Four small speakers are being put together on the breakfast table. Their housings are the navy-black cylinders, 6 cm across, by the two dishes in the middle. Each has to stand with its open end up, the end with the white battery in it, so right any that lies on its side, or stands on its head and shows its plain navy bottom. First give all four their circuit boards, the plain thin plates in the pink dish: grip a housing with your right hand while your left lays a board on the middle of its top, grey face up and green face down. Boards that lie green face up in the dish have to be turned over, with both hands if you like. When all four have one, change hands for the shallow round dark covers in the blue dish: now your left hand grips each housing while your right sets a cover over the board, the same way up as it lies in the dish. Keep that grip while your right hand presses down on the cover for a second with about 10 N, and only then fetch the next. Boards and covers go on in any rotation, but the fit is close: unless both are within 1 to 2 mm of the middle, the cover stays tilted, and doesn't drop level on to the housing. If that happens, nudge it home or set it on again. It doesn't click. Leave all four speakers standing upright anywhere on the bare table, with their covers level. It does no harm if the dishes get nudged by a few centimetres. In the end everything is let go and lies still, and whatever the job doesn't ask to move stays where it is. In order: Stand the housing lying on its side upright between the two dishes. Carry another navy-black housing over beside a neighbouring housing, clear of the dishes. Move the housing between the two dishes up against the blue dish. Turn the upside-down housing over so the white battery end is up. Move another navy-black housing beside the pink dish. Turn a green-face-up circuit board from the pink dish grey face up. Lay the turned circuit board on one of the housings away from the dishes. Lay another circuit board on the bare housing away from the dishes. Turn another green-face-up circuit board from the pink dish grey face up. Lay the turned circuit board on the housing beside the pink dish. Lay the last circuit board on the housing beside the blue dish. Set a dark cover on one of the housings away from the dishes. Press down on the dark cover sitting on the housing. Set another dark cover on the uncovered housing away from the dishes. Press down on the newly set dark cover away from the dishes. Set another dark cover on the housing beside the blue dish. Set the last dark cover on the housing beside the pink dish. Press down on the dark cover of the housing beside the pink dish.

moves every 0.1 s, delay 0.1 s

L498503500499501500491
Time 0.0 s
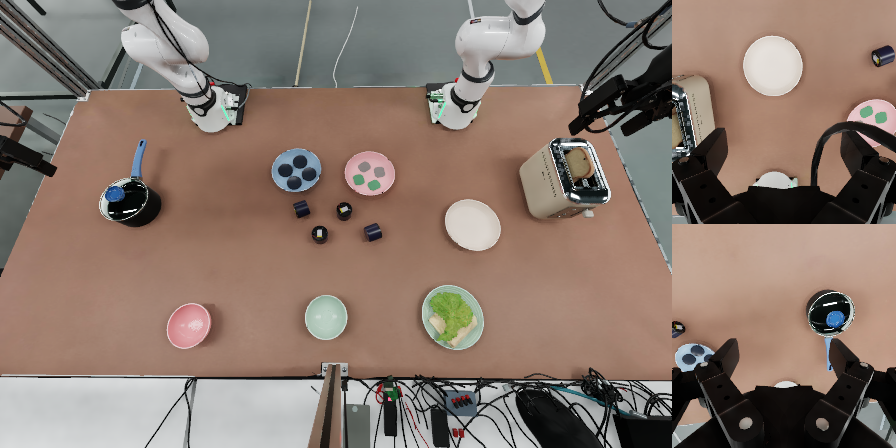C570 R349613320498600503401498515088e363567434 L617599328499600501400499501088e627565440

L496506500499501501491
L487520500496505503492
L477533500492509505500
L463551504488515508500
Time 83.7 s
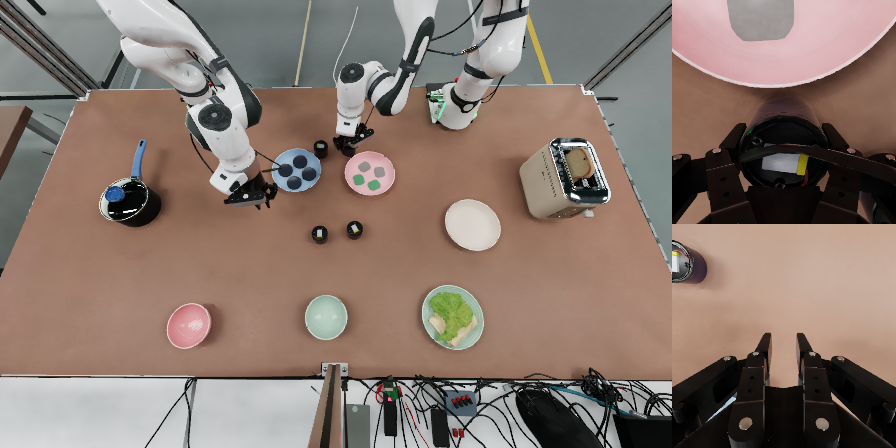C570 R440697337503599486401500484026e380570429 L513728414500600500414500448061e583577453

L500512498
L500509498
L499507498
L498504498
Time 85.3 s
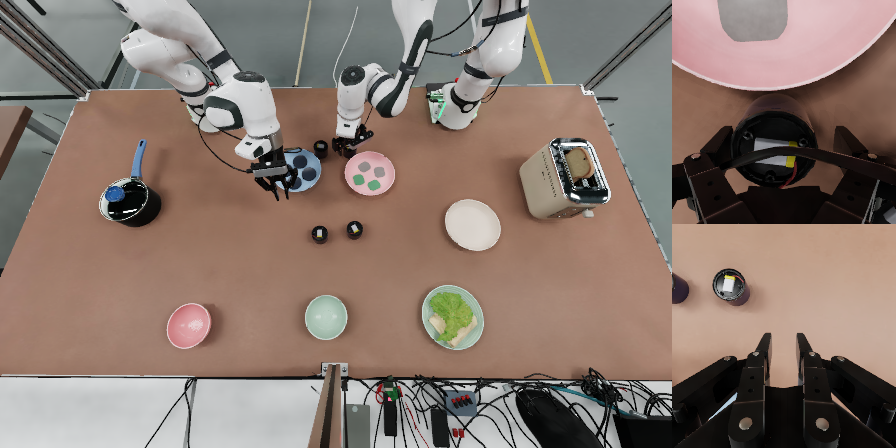C570 R459692343507587451401499483026e382569435 L512728413498600500414498448079e583577453

R536493519480498494500 L507469501
R535492517481497494500 L508478502500499497500
R542491520475498494500 L510479501499499497500
R537491515479498495500 L511485501499499496500
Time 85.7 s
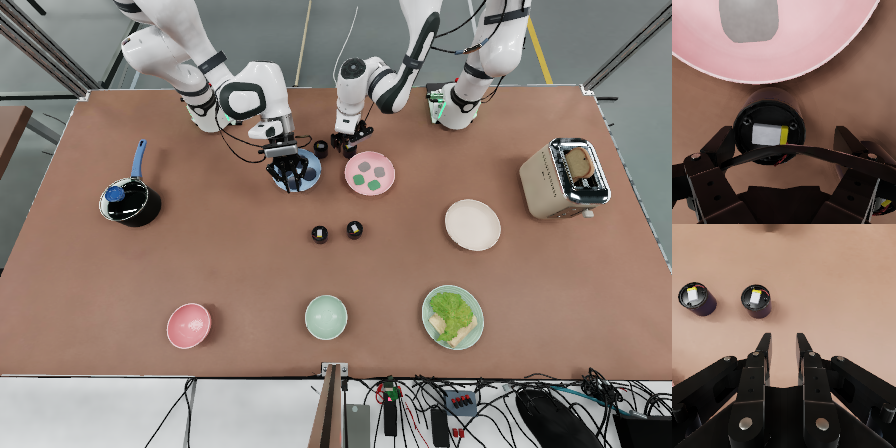C570 R468690349513574433402500482026e384569438 L511722412497600501414498449079e587575452

R542496527473498494500 L519490490499499496483
R545503538468497493500 L527494478498500496483
R543514550464497492500 L539499458498502496483
R540524560463496492500 L549501442498505496500
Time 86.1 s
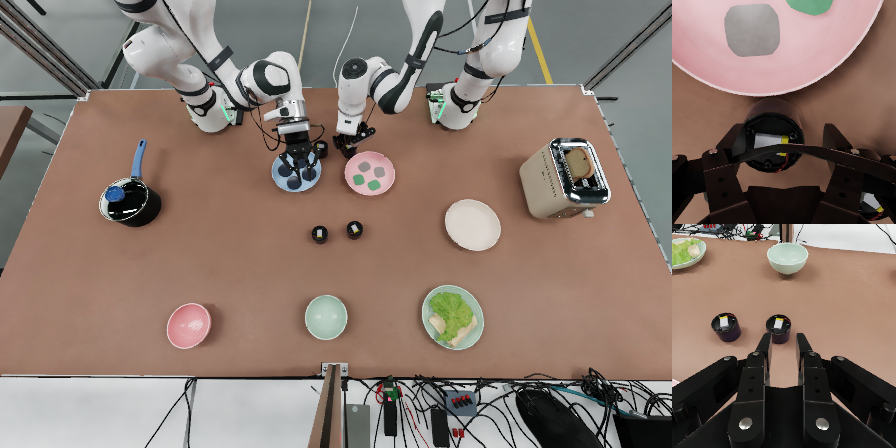C570 R479685357517545412402501482026e391571440 L515721407499600500414499449062e588574450

R534529556468496494500 L554503430497506497500
R529531548474496495500 L555504425497507498500
R521529530484497498500 L549506434497506498500
R516525515491498499500 L541507444497506498500
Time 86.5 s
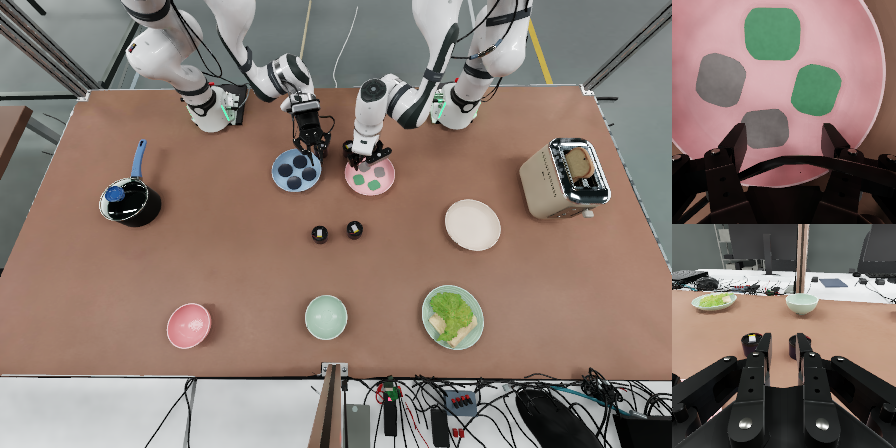C570 R486688374522511403402501478026e406578439 L531723385500600498411499454062e589574445

R512518503 L527511463498504498500
R509513498 L516516478498503498500
R507511499e504507486 L507517490498502498500
R505511500e502506486 L501516497
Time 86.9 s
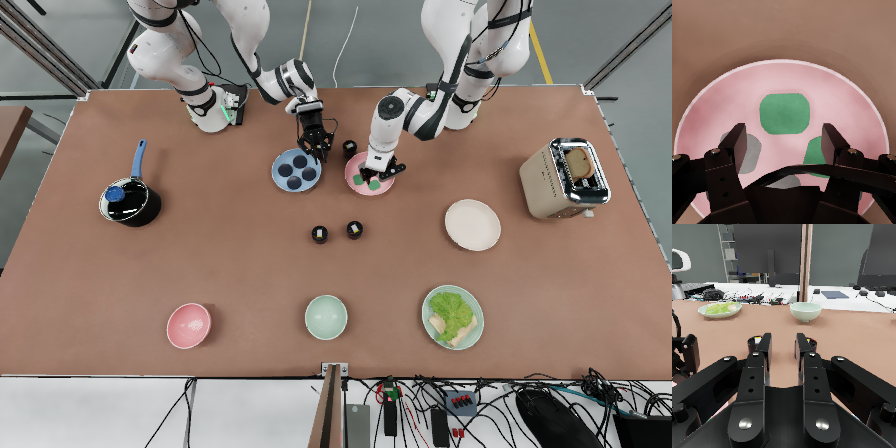C570 R488690375522506403402501478026e412582437 L538725376501600497410499457062e589575440

R504513500503499502500 L499512500
R503515500503499502500 L498507499
R503516501503499503500 L499504498
R503516502503499503500 L499502497
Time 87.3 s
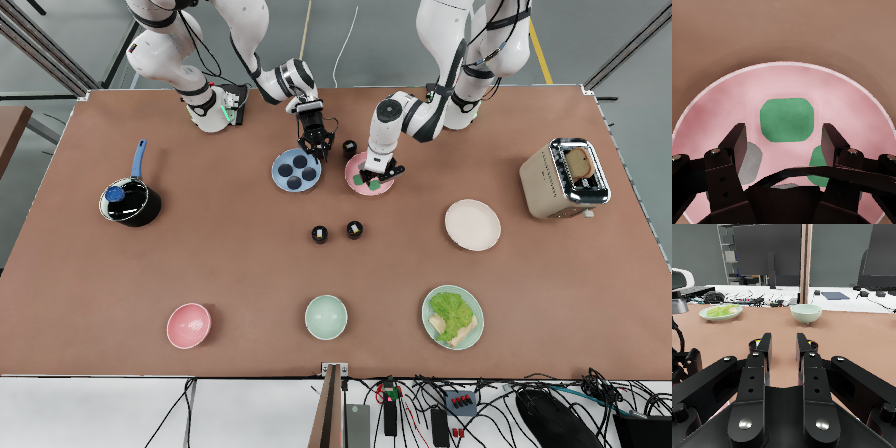C570 R488689374522506403402502478026e411582436 L538727376501600496409500457062e587576440

R503516502503499503500 L499502497
R503516502503499503500 L499502497
R503516502503499503500 L499502497
R503516502503499503500 L498502498
R503515501502499503500 L498501498
R502512500 L498501498
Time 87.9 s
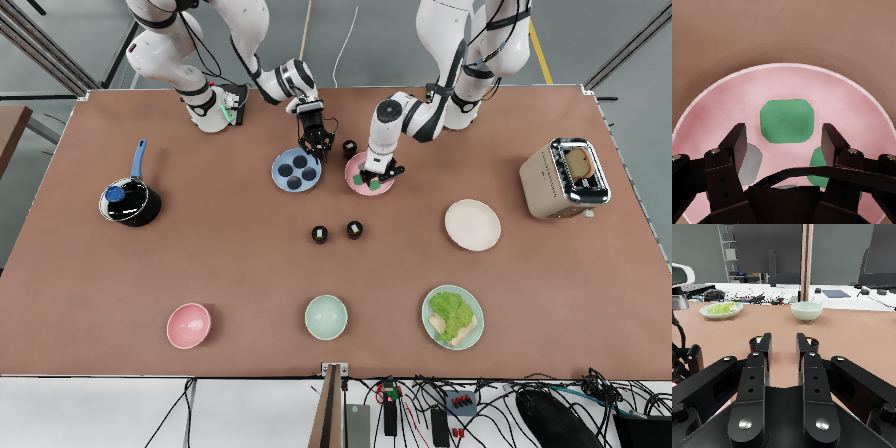C570 R488691375523508403403501478026e412583435 L538728376501600496409500458062e587577440

R502507499 L499501499
R503502499
R503500500
R503499500
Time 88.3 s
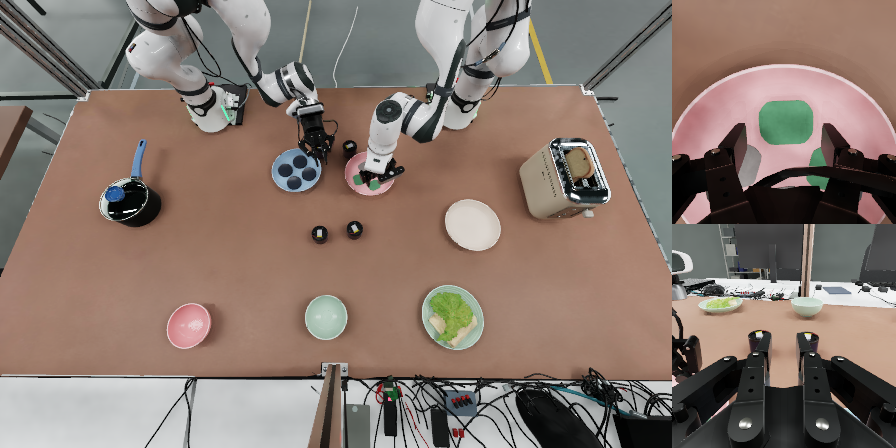C570 R488693375523509403403501477026e413584434 L538728375502600496409500458062e587577440

R502499500
R502499500
R502499500
R502499500
R502499500
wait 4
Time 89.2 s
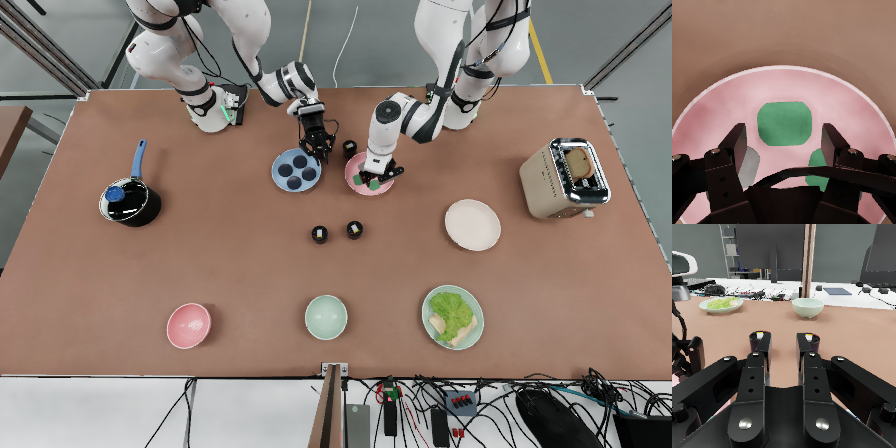C570 R489693375523509403403500477026e413584434 L538728375502600496409500458062e586577440

hold
hold
hold
hold
hold
hold
Re500500500
R499501500e500500500
R499501501e500500500
Re500500500
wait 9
R500500499499499503500 L500500500
R500500499498499507500 L500502499
R502500497493497525500 L500506499
R505500495489496541500 L500510499
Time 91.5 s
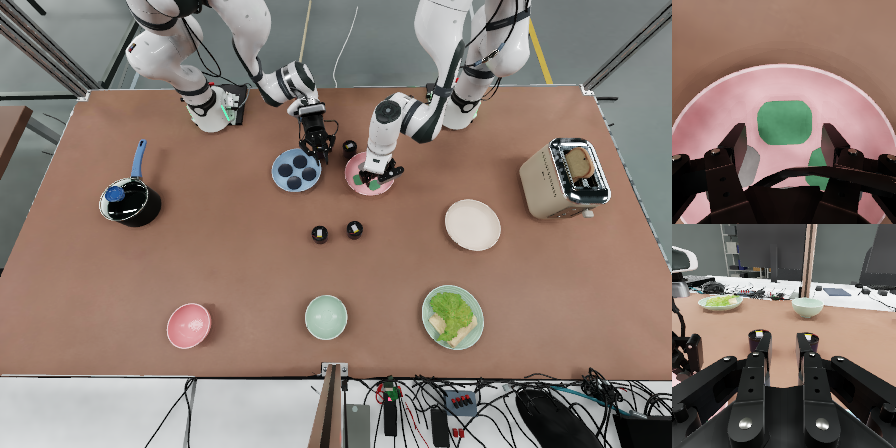C570 R489693375523509403403491477026e413584434 L538728376502600496410500457062e586577440

R507500493485495556500 L500513498
R510500492483494564500 L499514497
R513500492482494568500 L499512495
R515501493482494570500 L499510493
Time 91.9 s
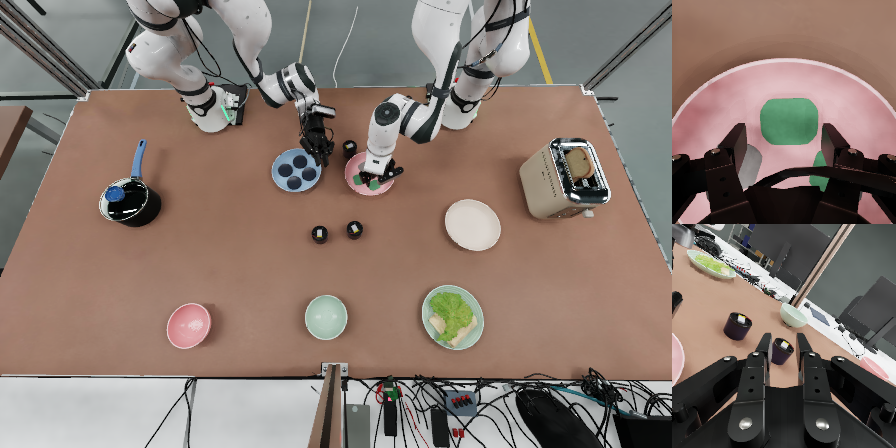C570 R489693373522507403429433479026e414584434 L538731377503600497410501456062e584578440

R516502493482494572500 L499508492
R516502493482494572500 L499507492
R516502493482494573500 L499507492
R515502493483494571500 L499507492
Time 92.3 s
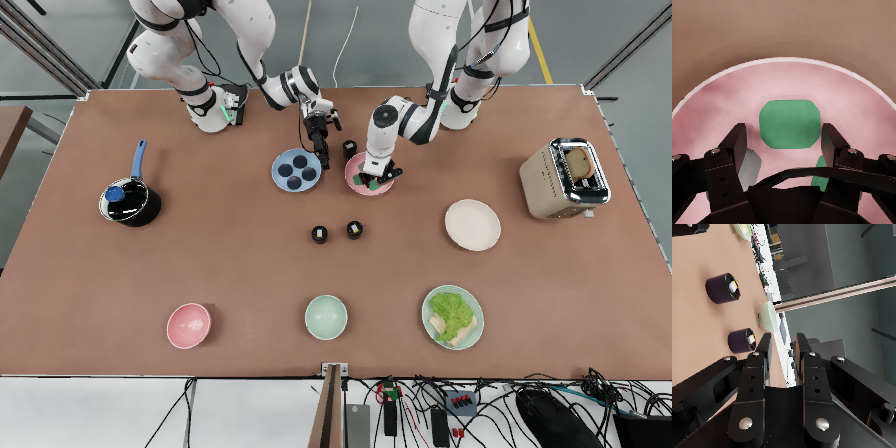C570 R492693371521506402496400493026e416586434 L538732377503600497410502456062e583579439

R513501495487495551500 L499506492
R513501495487495552500 L499505492
R514501494486495557500 L499504492
R515501493484495566500 L499504493
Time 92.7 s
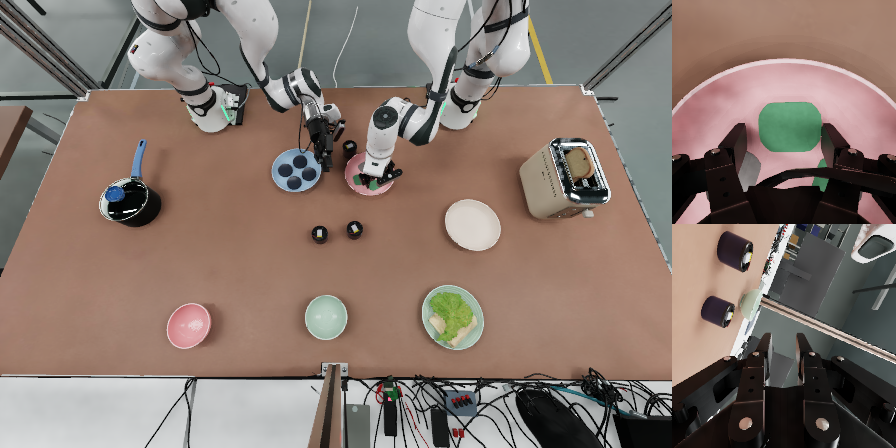C570 R494693369521505402553416508026e417587435 L538733377503600497410501456062e582580439

R516501492482495570500 L499503494
R516501492482495572500 L500502496
R516501493481496573500 L499501497
R517501493481496573500 L499501498500500500494
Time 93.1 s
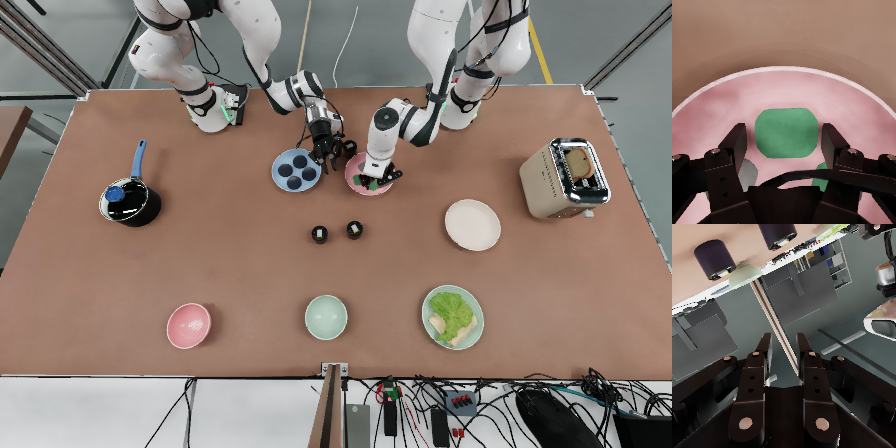C570 R496693367522504402595476520026e419588436 L538734376502600496410500457062e582580438

R517501493481496574500 L499501498500500500494
R516501493482497572500 L500501498500500500495
R514501494487497552500 L500502499
R513500494487497553500 L500502499
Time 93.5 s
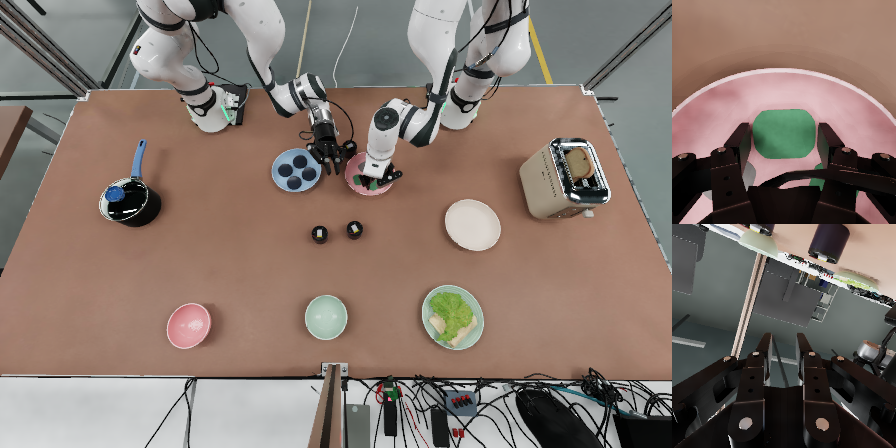C570 R499693365522502402586548520026e421590437 L538734375502600496410500457056e582580438

R513500494485498558500 L500502499
R515499493483498567500 L500502499
R515499493483498565500 L500502499500500500494
R515500494485498561500 L500502499500500500494
